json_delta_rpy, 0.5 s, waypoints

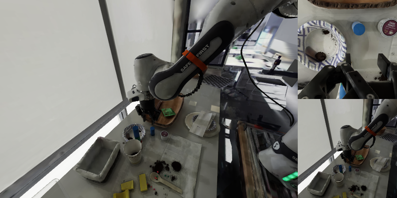R 591 126 157, 0 -1 -100, -100 -6 0, 50. Camera 362 467 579, 45 -70 -56, -86 -51 -6

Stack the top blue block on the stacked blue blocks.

{"arm": {"position": {"x": -3.6, "y": -37.8, "z": -88.1}, "rotation": {"roll": 0.3, "pitch": 0.4, "yaw": 7.0}}}
